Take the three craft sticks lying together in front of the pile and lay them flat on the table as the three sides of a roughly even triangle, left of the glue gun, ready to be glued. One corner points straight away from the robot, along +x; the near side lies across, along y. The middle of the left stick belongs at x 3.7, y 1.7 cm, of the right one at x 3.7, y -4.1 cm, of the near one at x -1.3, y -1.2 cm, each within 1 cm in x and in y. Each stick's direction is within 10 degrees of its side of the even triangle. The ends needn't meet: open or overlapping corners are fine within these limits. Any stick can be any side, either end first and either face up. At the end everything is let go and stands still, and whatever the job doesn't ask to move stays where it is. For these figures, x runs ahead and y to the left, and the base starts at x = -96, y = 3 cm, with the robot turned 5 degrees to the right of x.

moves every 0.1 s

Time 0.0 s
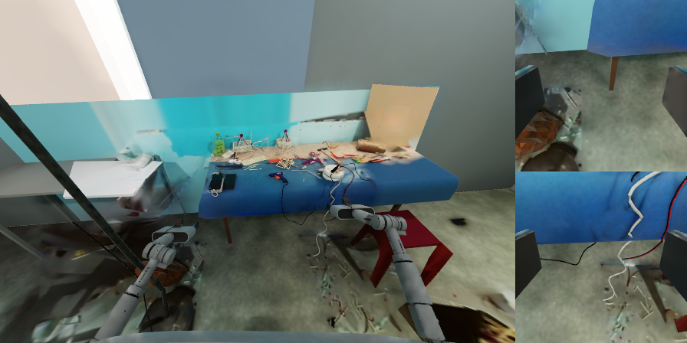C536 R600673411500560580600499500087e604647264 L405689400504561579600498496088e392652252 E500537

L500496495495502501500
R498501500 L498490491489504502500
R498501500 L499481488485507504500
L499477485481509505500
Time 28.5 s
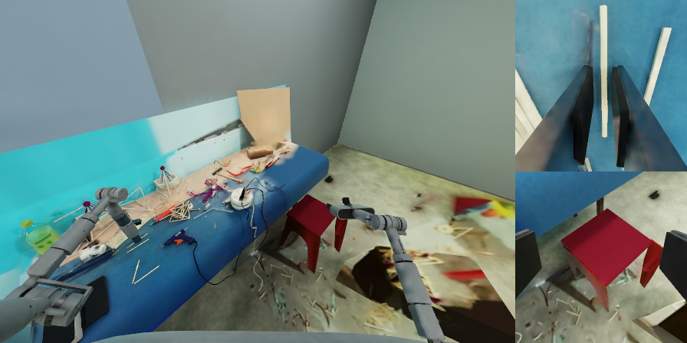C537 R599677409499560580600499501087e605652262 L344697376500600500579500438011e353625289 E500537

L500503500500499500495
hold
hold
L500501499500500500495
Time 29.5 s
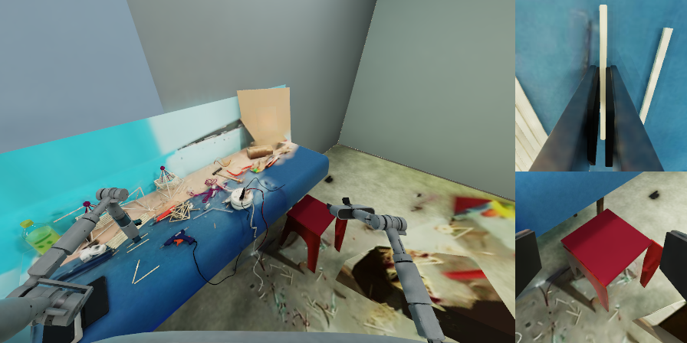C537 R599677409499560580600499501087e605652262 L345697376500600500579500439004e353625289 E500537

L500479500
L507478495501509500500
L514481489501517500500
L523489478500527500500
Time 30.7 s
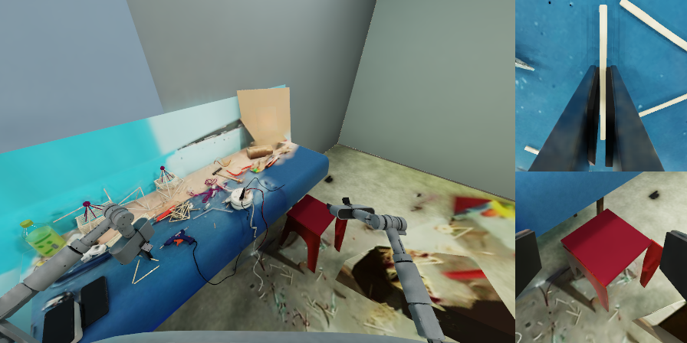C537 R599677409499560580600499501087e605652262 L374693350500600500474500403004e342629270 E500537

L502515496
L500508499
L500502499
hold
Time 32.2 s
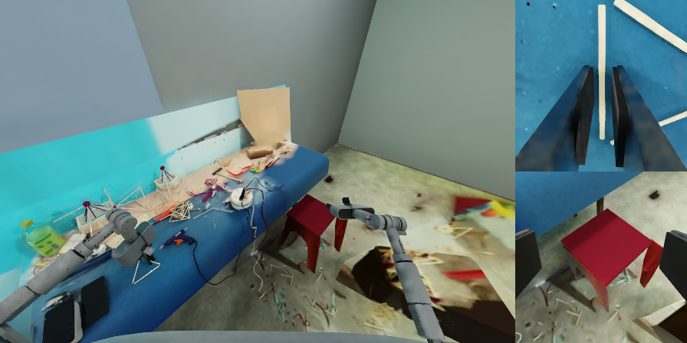C537 R599677409499560580600499501087e605652262 L374697349499600500474499404012e342630269 E500537

L500487499
L493475497500500500540
L487466495500500500540
L472461489500500500532
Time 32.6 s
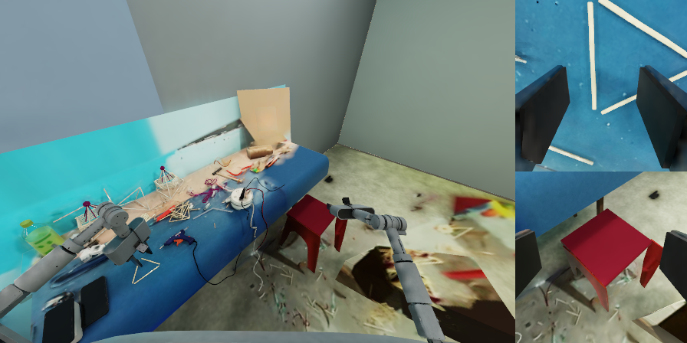C537 R599677409499560580600499501087e605652262 L370686347500600499473499404054e339626268 E500537

L461459483500500500511
L454465479
L452472478
L461481482
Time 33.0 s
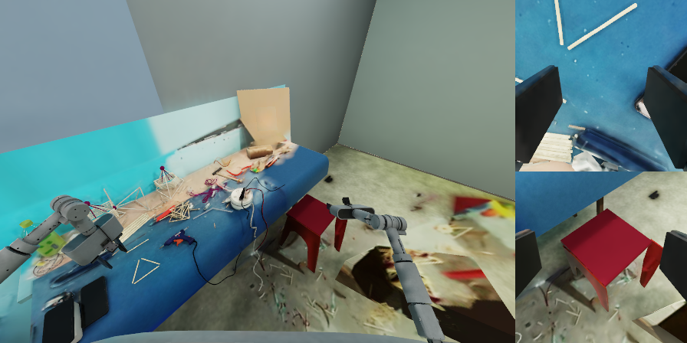C537 R599677410499560580600499501087e605652262 L351672339500600499473499404060e328618260 E500537

L472488487
L486495493
L495499498
hold
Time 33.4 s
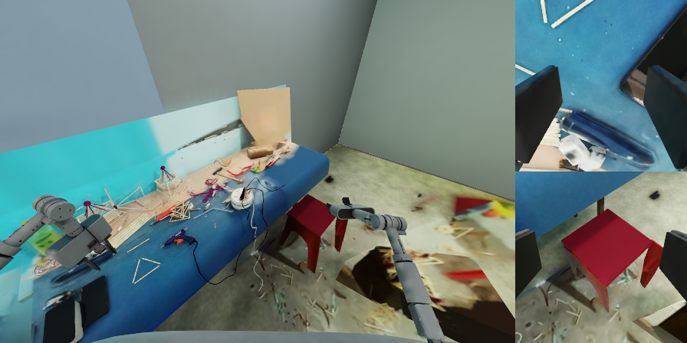C537 R599677409499560580600499501087e605652262 L346670337500600499474499404060e326616257 E500537

hold
hold
hold
hold
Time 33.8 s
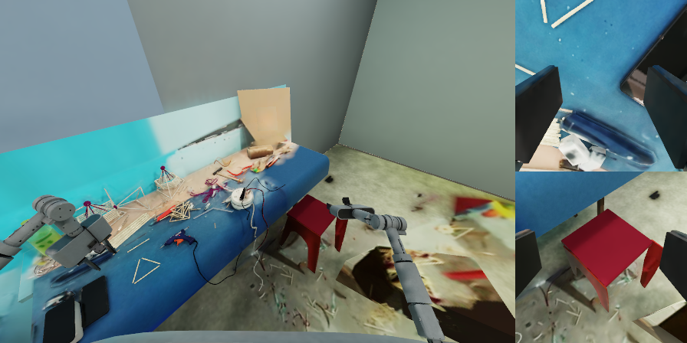C537 R599677409499560580600499501087e605652262 L346670337500600499474499404060e326616257 E500537

hold
hold
hold
hold
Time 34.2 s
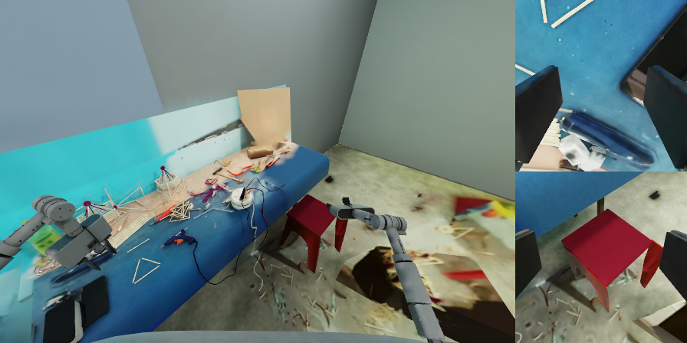C537 R599677409499560580600499501087e605652262 L346670337500600499474499404060e326616257 E500537

hold
hold
hold
hold
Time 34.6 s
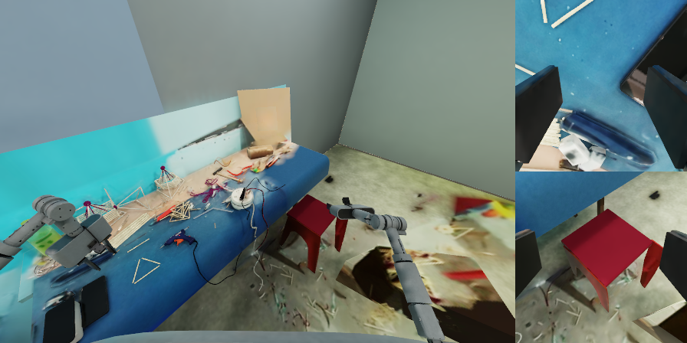C537 R599677409499560580600499501087e605652262 L346670337500600499474499404060e326616257 E500537

done
